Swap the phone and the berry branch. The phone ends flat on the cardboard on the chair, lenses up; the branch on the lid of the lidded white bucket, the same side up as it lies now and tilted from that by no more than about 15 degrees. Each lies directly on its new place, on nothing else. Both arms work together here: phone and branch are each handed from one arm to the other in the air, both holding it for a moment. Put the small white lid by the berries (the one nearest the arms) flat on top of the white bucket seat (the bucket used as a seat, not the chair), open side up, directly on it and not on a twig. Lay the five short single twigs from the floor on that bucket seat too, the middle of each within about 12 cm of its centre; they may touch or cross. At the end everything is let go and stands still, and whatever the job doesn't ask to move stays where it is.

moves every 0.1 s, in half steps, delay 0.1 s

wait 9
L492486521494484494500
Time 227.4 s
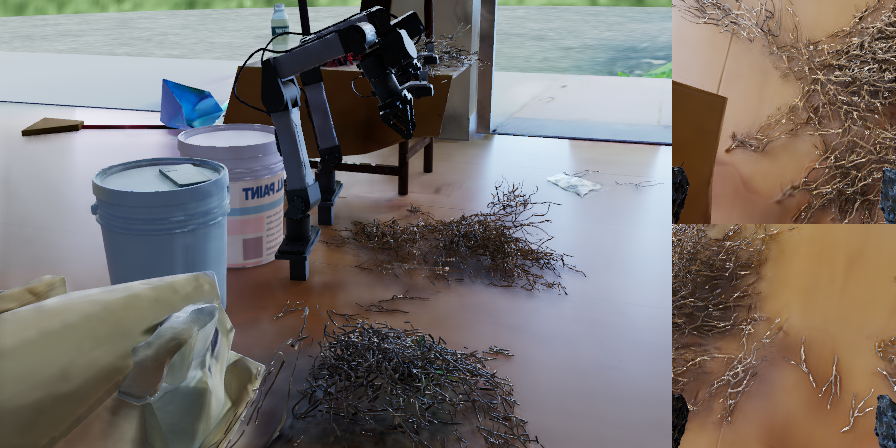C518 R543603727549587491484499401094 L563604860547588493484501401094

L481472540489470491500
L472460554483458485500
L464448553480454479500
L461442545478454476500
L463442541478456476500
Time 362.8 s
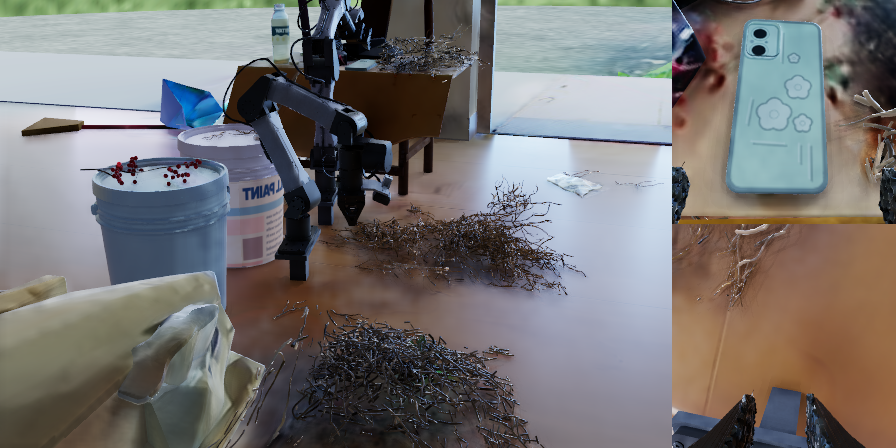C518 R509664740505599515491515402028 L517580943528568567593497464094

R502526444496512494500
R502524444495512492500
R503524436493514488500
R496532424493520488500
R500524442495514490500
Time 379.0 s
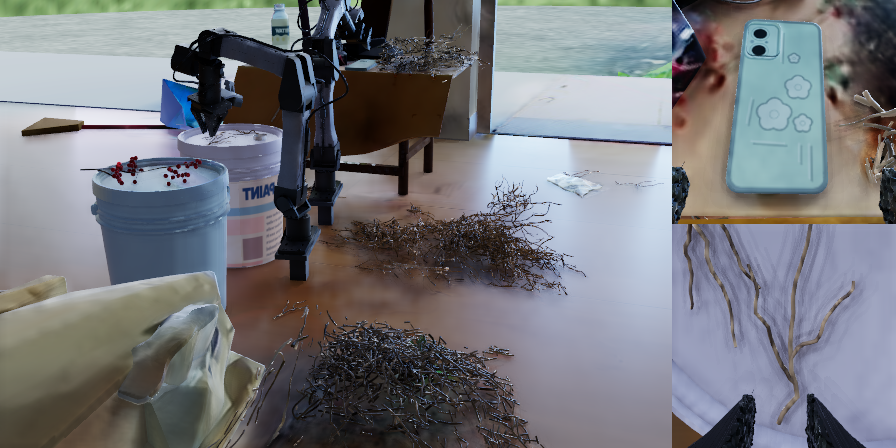C518 R415614785490595529577526442028 L517580943528568567593497464094

hold
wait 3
R500484504500502504500
R501466510503504508500
R513452533506514522500
R524440554511522533500
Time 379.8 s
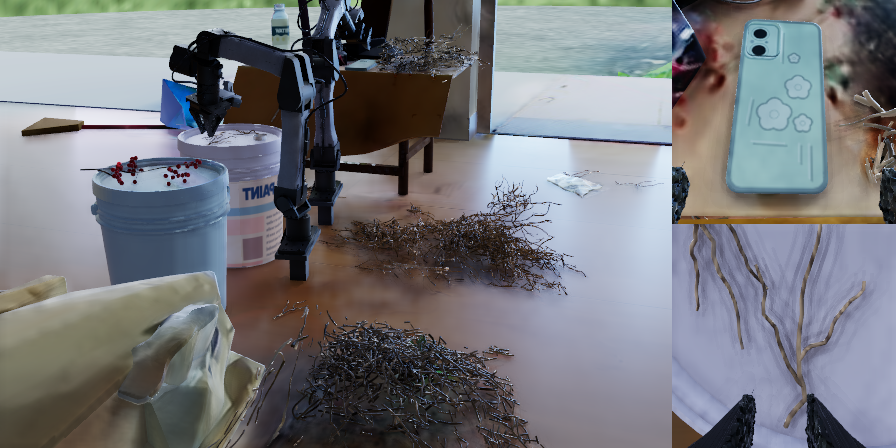C518 R415612788488594531574529439028 L517580943528568567593497464094

R528452546508520529500
R531454544513518537500
R534462548513518539500
R545470561517524543500
R545468565522526546500
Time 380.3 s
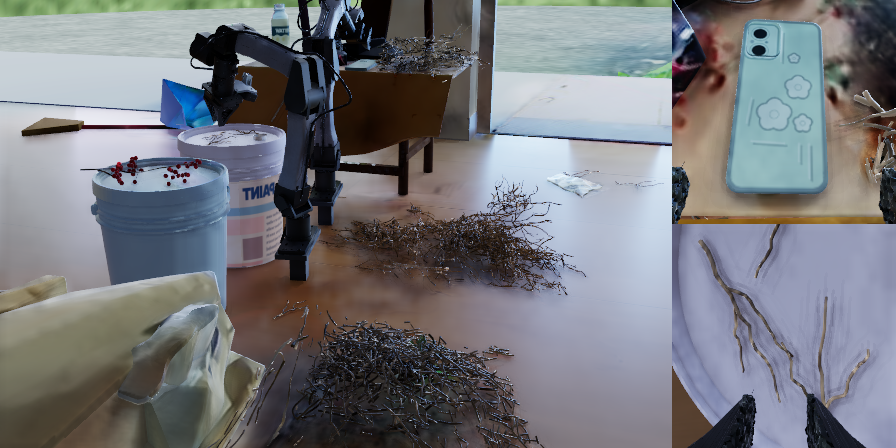C518 R425608798481589541556544429028 L517580943528568567593497464094

R521470542519512537500
R523468540521512535500
R530470546523514534500
R533476542520514531500
R541470535524514530500
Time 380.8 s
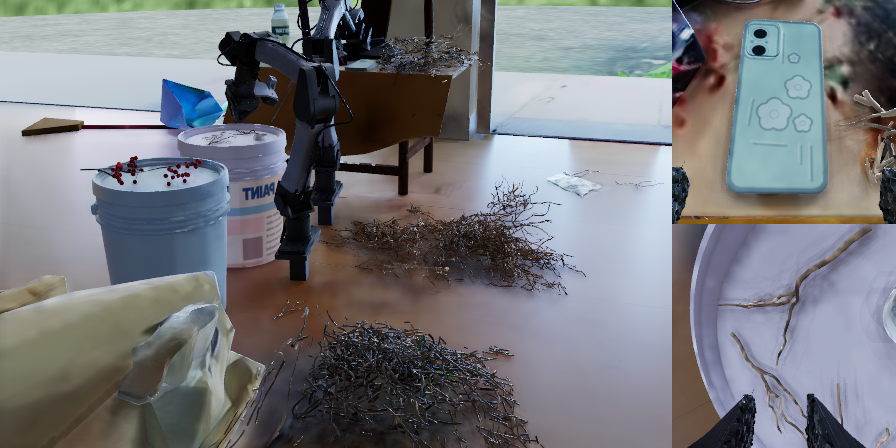C518 R436609807477582553534557425028 L517580943528568567593497464094

R545468535524514528500
R553472534524516526500
R558472528520518523500
R560474517516516521500
R565478515511518517500
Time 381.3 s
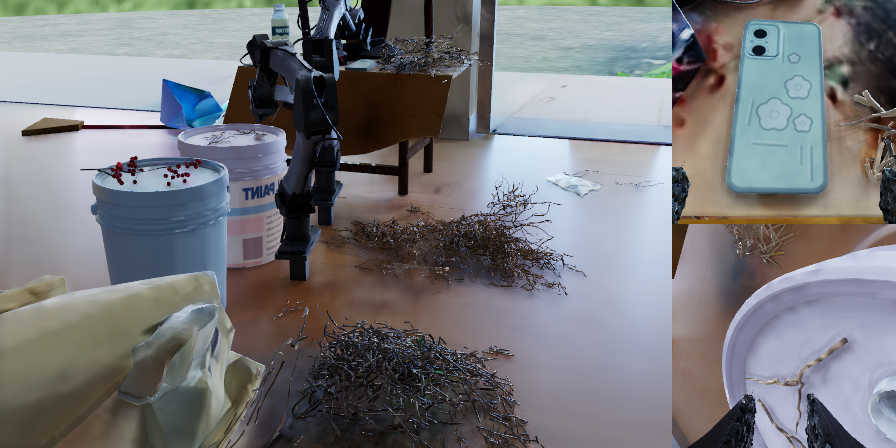C518 R453609813482576563511565425028 L517580943528568567593497464094

R568484501505520516500
R567488491499520514500
R555492482495514512500
R554498468487516513500
R553500456481516513500
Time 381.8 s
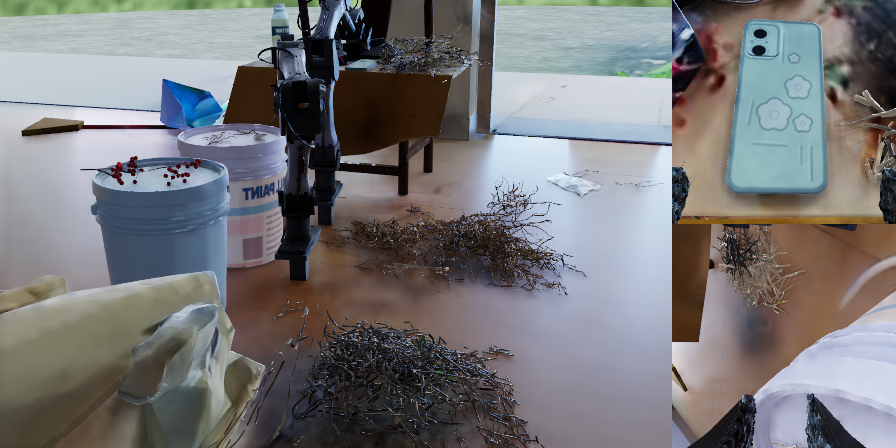C518 R469611812493579561490560421028 L517580943528568567593497464094

R537494461485510511500
R535492455483512513500
R536496449479516516500
R546500442477524518500
R538502443479520518500
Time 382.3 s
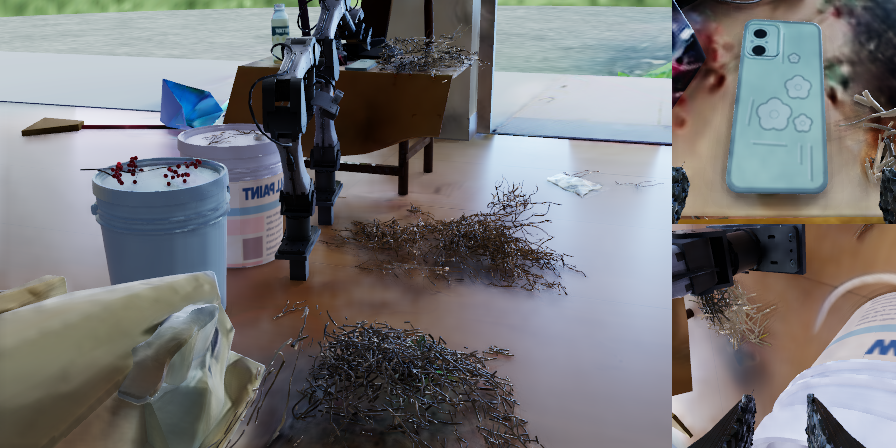C518 R483614804500588548470546416028 L517580943528568567593497464094

R522502448483514517500
R513498457489508515500
R505494465495506512500
R502492472499504510500
R498492478501502510500
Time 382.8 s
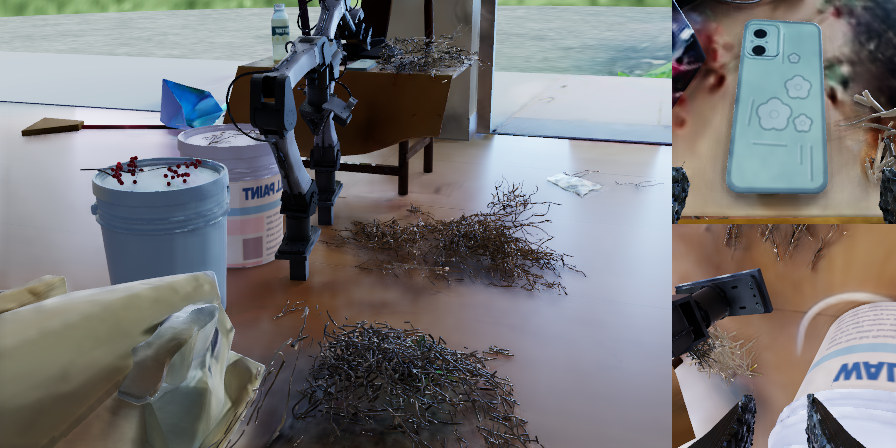C518 R489617797500592539458536417028 L517580943528568567593497464094

R497492482501500510500
R495492484501500510500
R493494485501500510500
R495494484501500508500
R493494487501500508500
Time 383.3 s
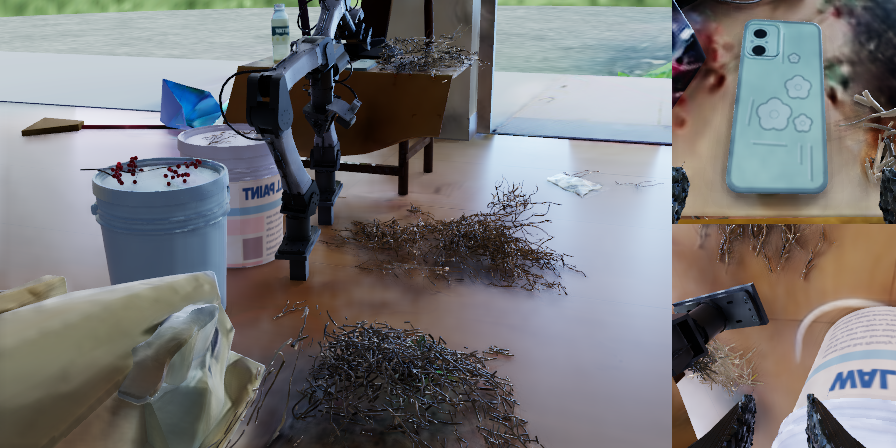C518 R492618795501593537453533418028 L517580943528568567593497464094

R489494489503498508500
R485492493503496508500
R485492493505496508500
R484492495505496508500
R484492495505496508500
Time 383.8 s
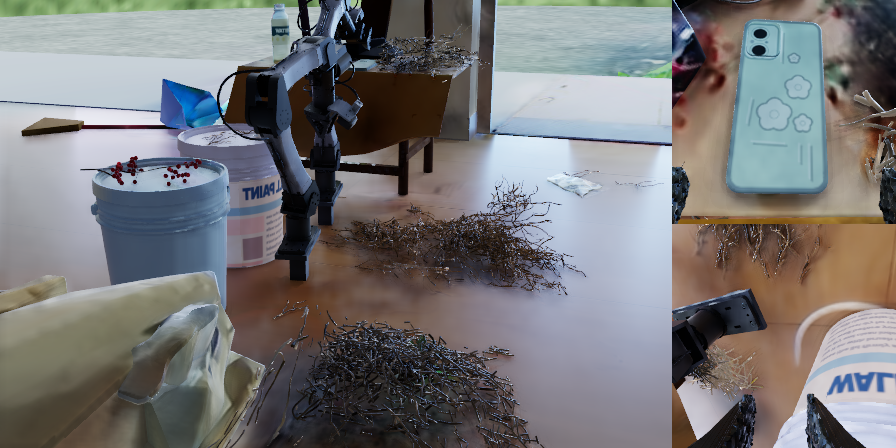C518 R492619794501593536452532418028 L517580943528568567593497464094

R486492497504496506500
R490492497504496504500
R494492498
R496492498
R498492500
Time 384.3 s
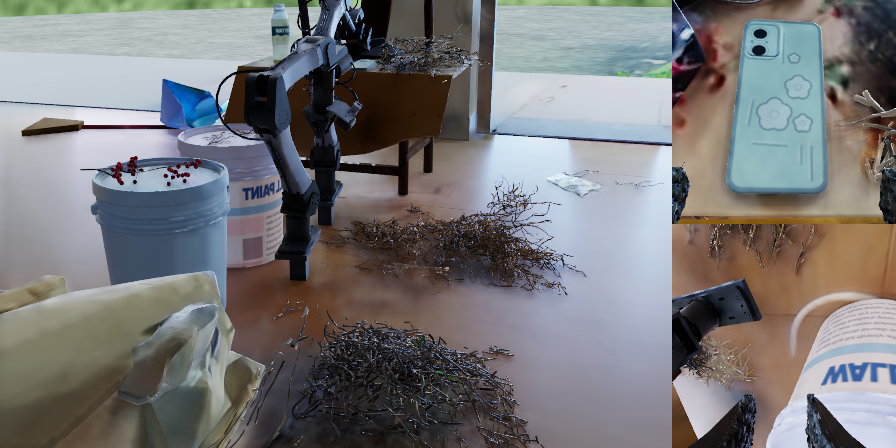C518 R490618793497593537453531418028 L517580943528568567593497464094

R502492500
R502494502
R502496502
hold
R521514482494512502500
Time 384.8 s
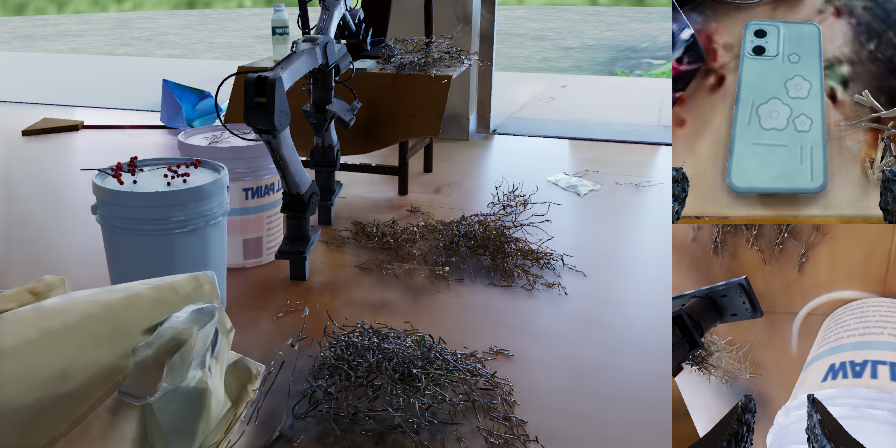C518 R490618793497592538453532418028 L517580943528568567593497464094

R539530463488524503500
R545538454484528505500
R536552445483526507500
R533562439481524510500
R533564435481524510500
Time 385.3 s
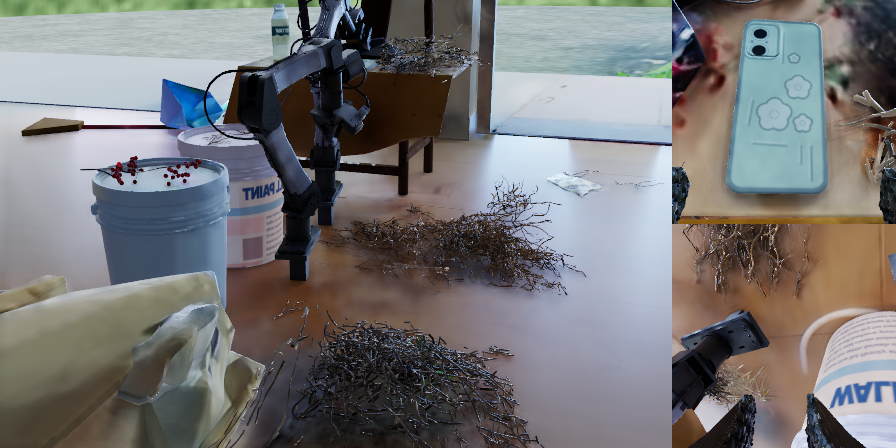C518 R499622785503594533436527428028 L517580943528568567593497464094

R531566431481524508500
R527566430481522508500
R526568426481524508500
R520552446484514503500
R518552444482514503500
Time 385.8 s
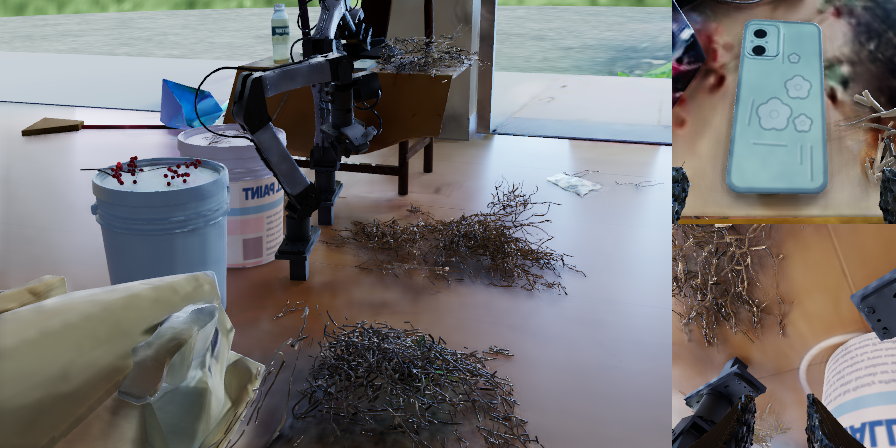C518 R504633772502597525421517441028 L517580943528568567593497464094

R519556438482516501500
R524566422480524504500
R517554438482516501500
R513552437482514501500
R509554431480518504500
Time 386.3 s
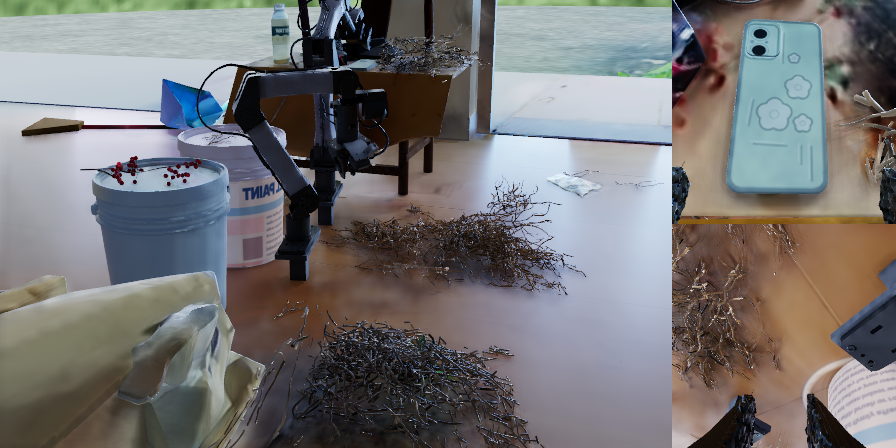C518 R507640763502598519414512451028 L517580943528568567593497464094

R507564413479526508500
R503548436482516505500
R499548434483514507500
R494552428481516510500
R487562415481524513500
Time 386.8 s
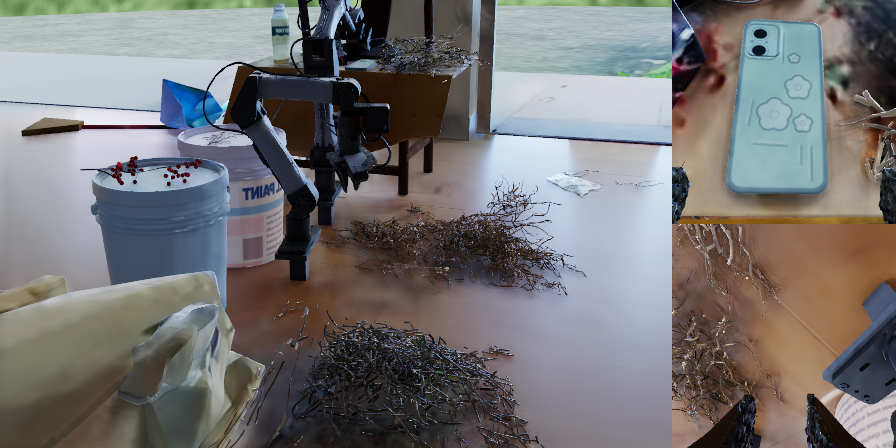C518 R507648748502599511405506469028 L517580943528568567593497464094

R481562411481524515500
R479562411481524515500
R477558413481524515500
R471560414481524515500
R465558412481526513500
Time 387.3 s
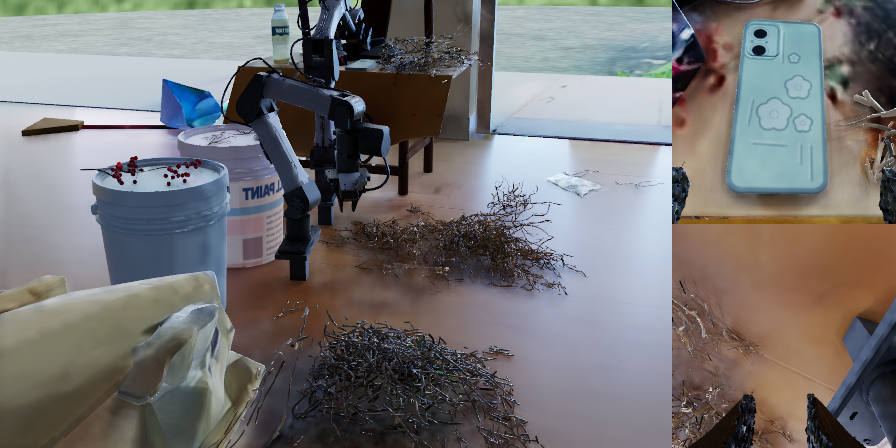C518 R504656734498600505401499488028 L517580943528568567593497464094

R462558417483524513500
R458558419483526513500
R456558419485526513500
R454556423485526513500
R450556424485526511500
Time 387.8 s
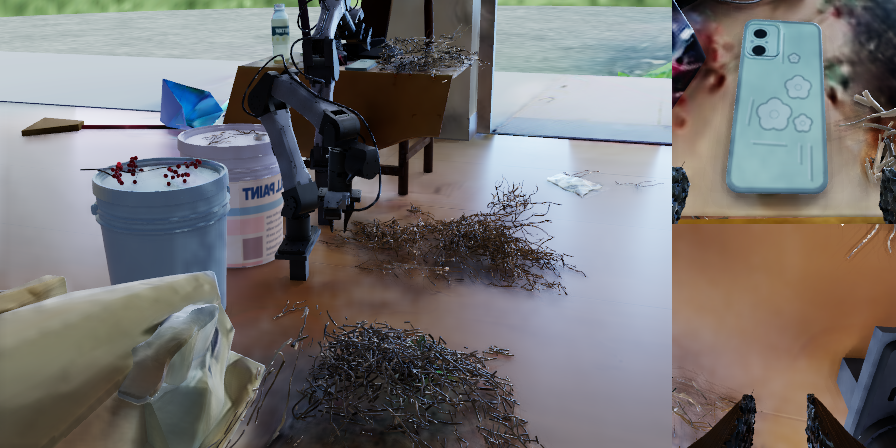C518 R497665718495600499401495514028 L517580943528568567593497464094

R446558426483526511500
R445556432485526509500
R441556434483526509500
R437556435483528509500
R435554439483528509500
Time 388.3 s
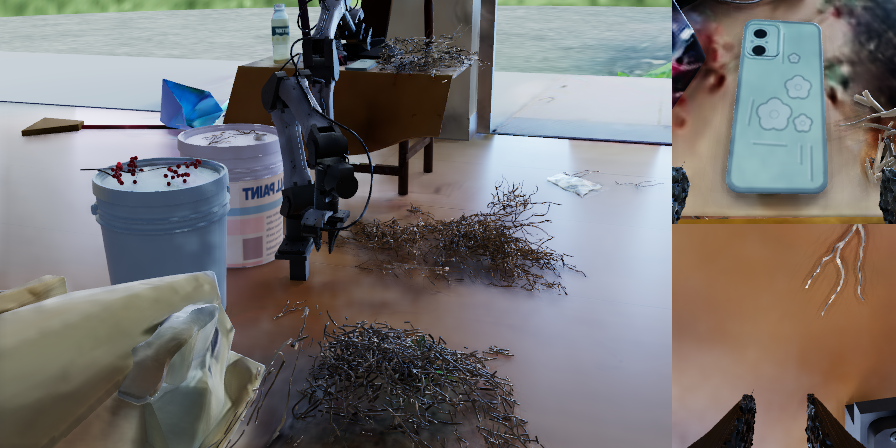C518 R488672707494600493406497534028 L517580943528568567593497464094

R431554443483528509500
R428554447483528509500
R428554451485526509500
R445544466489516511500
R454540473489512511500
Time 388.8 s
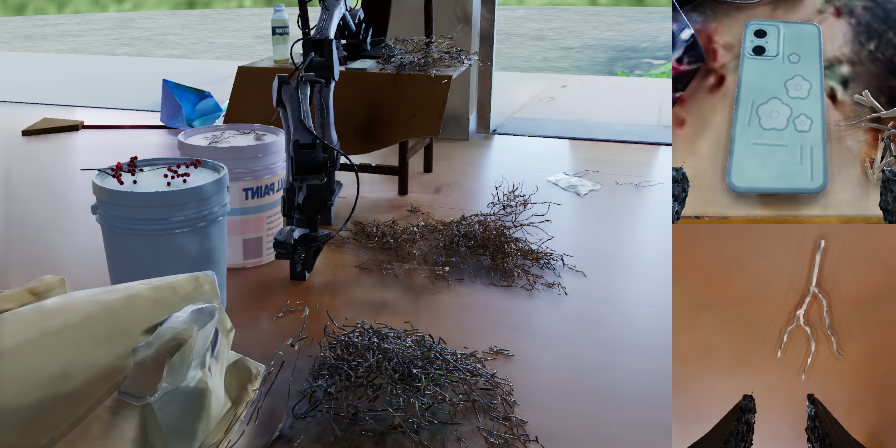C518 R476680697491599487415500553028 L517580943528568567593497464094

R458540479489510511500
R455544485493512511500
R459540491495510510500
R463534491495508510500
R467530494495508510500
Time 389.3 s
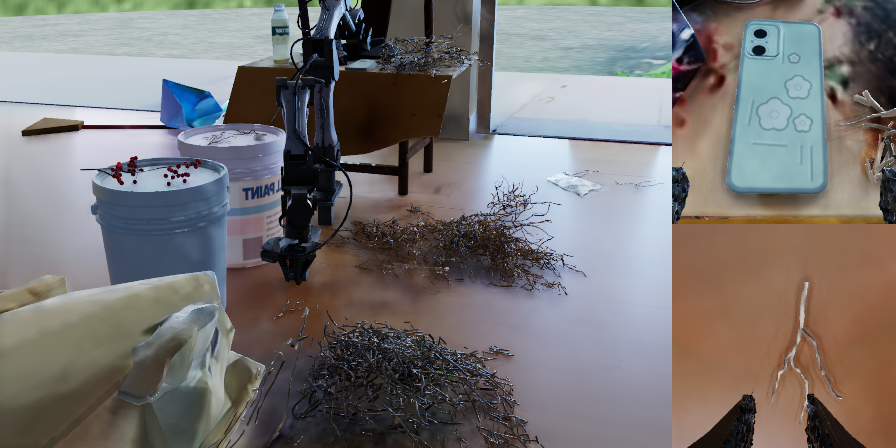C518 R471684693490598483419502558028 L517580943528568567593497464094

R470530498497506510500
R470530502499506510500
R470530504499506510500
R470530504499508508500
R477526508501506508500
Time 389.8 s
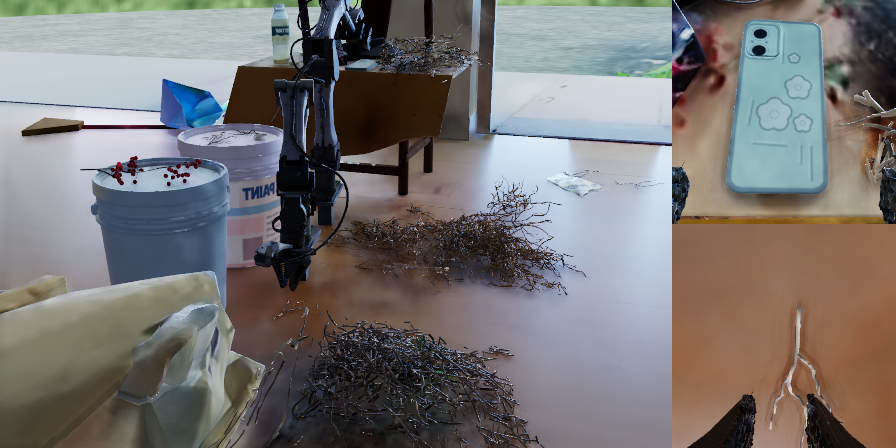C518 R467687691489597480421503561028 L517580943528568567593497464094

R481522510501504508500
R487518511503502508500
R487518513503502508500
R487518515505502508500
R487518515505502508500
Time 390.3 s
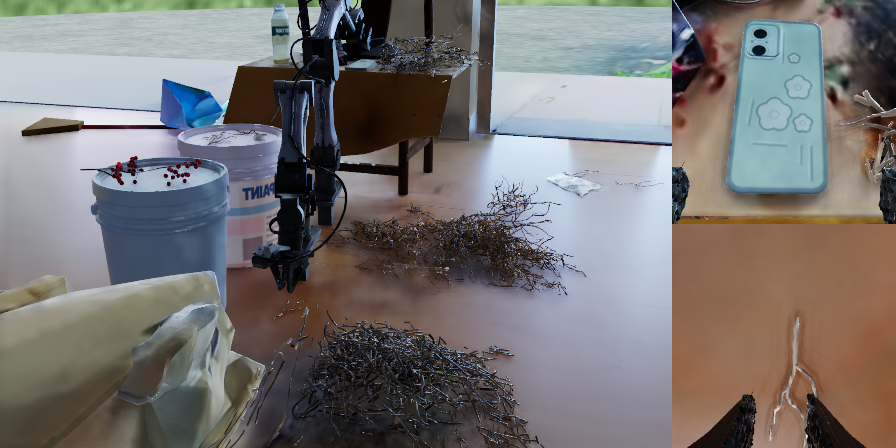C518 R467687691488597480421503562028 L517580943528568567593497464094

R487516515503502508500
R491508509500502506500
R494504502
R496500496
hold
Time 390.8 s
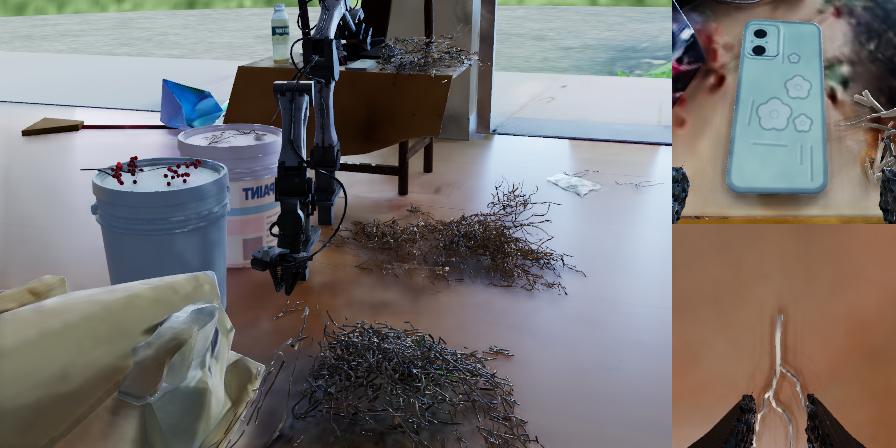C518 R465689692485597481422500562028 L517580943528568567593497464094

hold
hold
hold
R498514494
R493528487
R490538479500498500500
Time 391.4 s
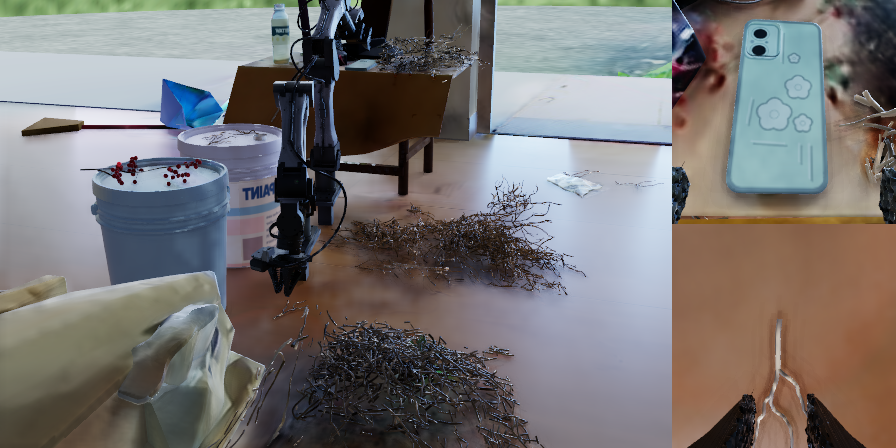C518 R465691693485597483422499563028 L517580943528568567593497464094

R490538471
R496532470494496498500
R500528474492496499500
R502520478492496499500
R505518484494496498500
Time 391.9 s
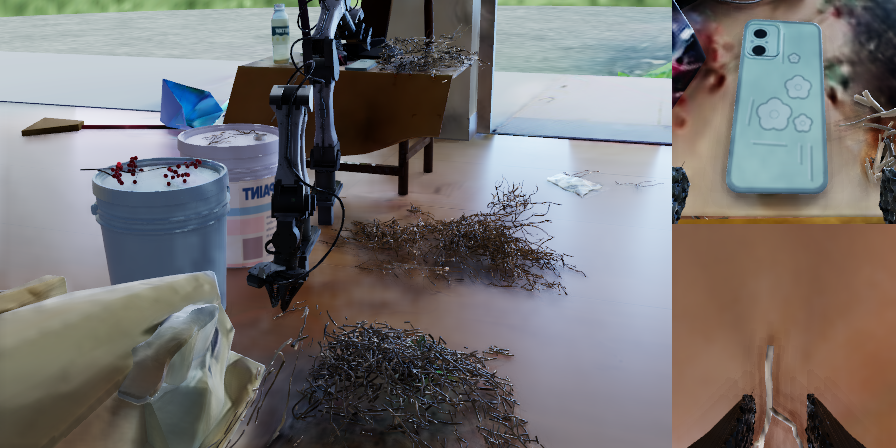C518 R463699690484597483422498563028 L517580943528568567593497464094

R505514490
R506512494
R506508496
R506508500
R506510500
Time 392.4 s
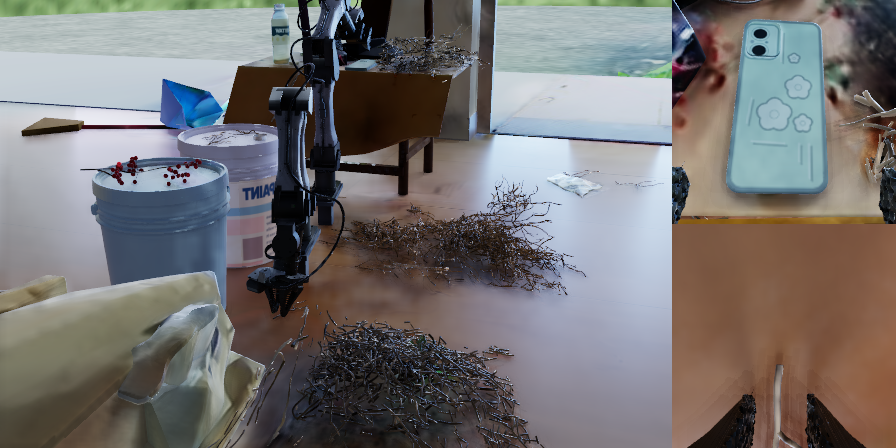C518 R463701689484597481422499563028 L517580943528568567593497464094

R506510502
R506508502
R506506502
R506506504500498498495
R506506504502498498495
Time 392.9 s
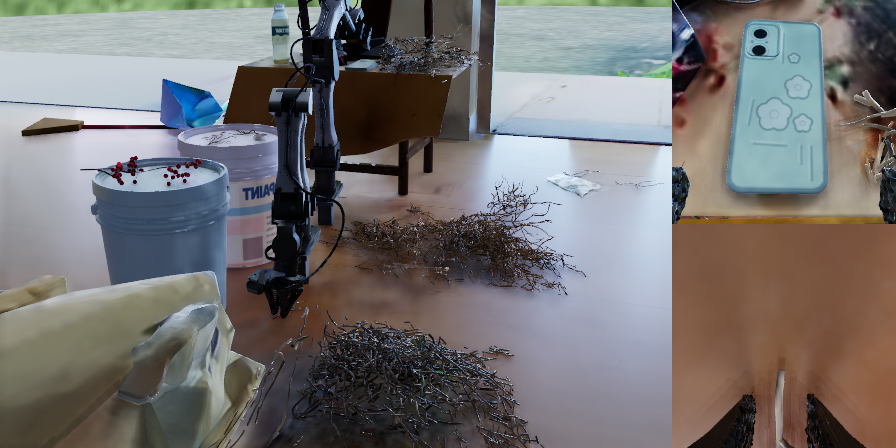C518 R463701688484597480422500563027 L517580943528568567593497464094

R506506506502498498492
R505504508504498498492
R505504508504498498492
R505502510504498498492
R505502510504498498494
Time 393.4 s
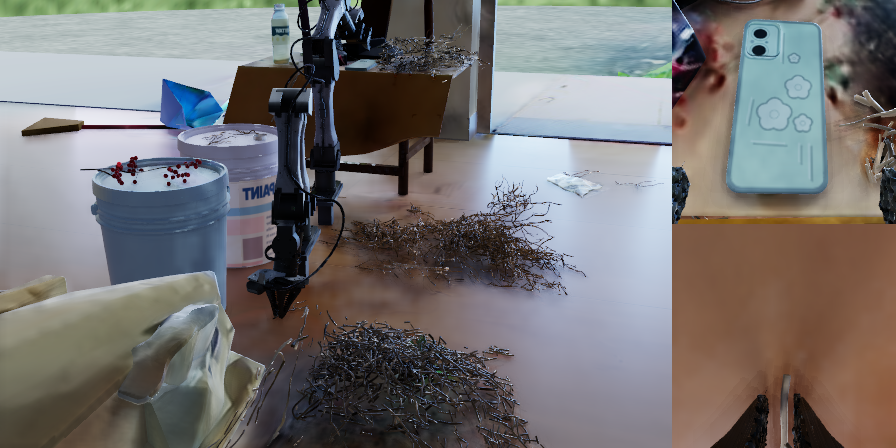C518 R463701688484597479422501562012 L517580943528568567593497464094

R505504512504498498495
R505502512506498498495
R505504512506498500495
R503502512
R503502510
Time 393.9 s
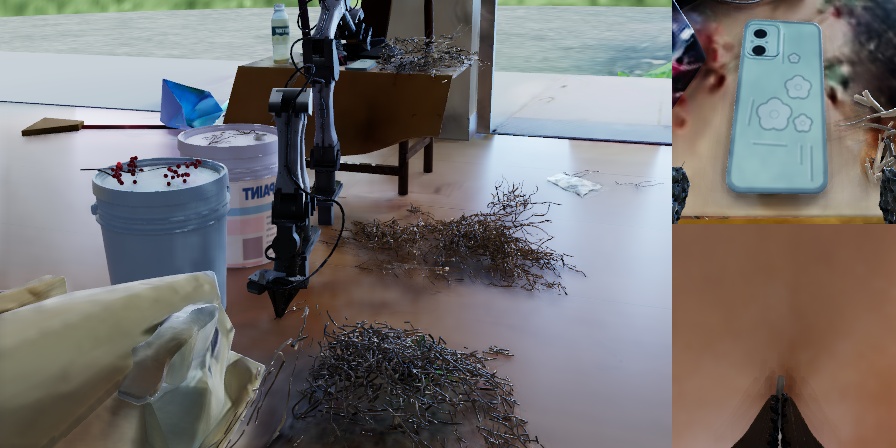C518 R463701688484597479421501562004 L517580943528568567593497464094

R501502510
R501484510504500500506
R501464510
R501438510
R502416494
R501410482494500500500
R498412476492500501500
R498436476494500500500
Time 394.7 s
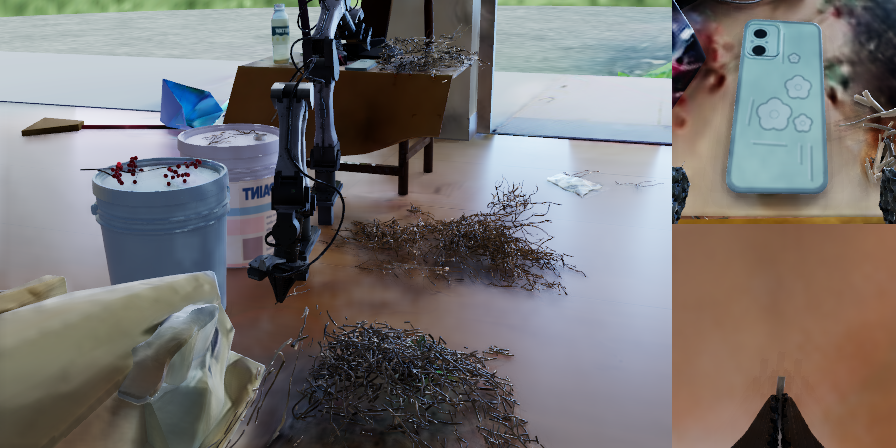C518 R464690691485598484421498562004 L517580943528568567593497464094

R498456480494500500500
R498470478492500501500
R498472472490500501500
R521460482490492501500
R542448497494486500500
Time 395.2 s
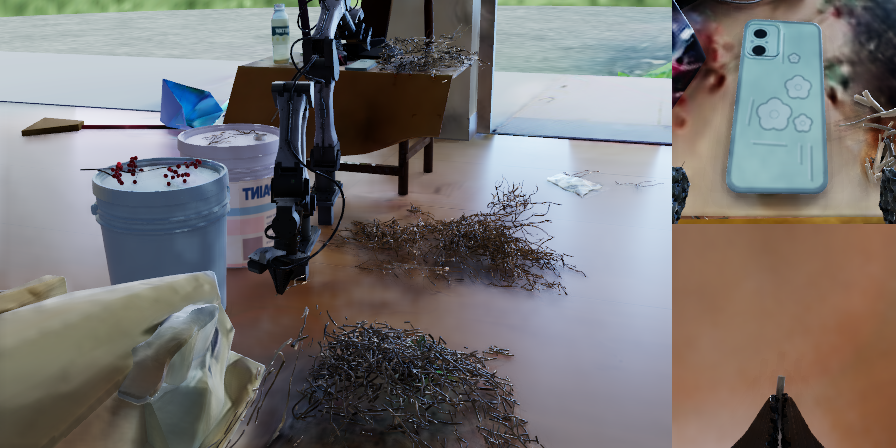C518 R464689694485598487421496561004 L517580943528568567593497464094

R559442514500480500500
R547454516502486500500
R544460529506488500500
R547458537506488500500
R559452542506484498500
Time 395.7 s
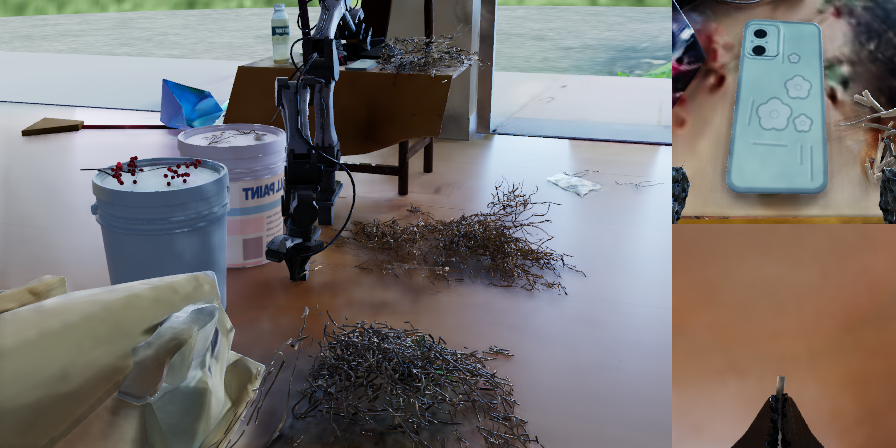C518 R475682700488599490412494547004 L517580943528568567593497464094

R546458529502490498500
R544462549512490497500
R547466565516488497500
R561456562512482495500
R549460542508488493500
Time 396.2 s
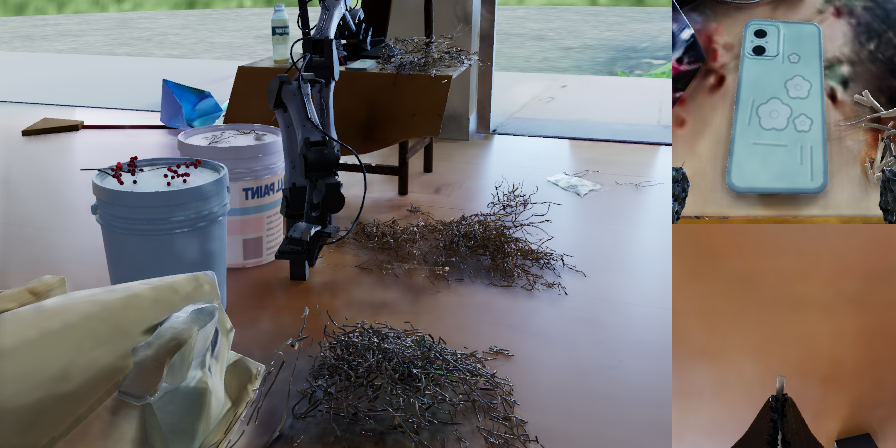C518 R485676708488599493406491532004 L517580943528568567593497464094

R548458544507488491500
R548456550507488491500
R557452558507482489500
R548458546505488490500
R537462543507492491500
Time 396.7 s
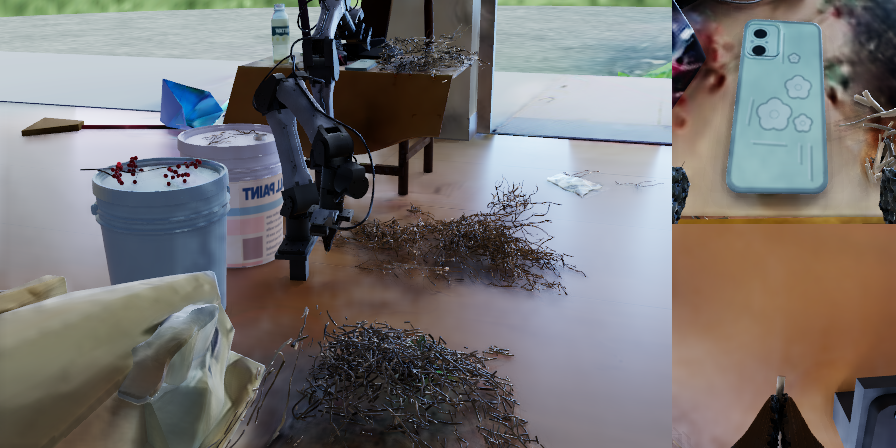C518 R494670719492600497401492515004 L517580943528568567593497464094

R531464540508494493500
R531464536505494492500
R528466530503496492500
R524470524503498492500
R522474520503500492500
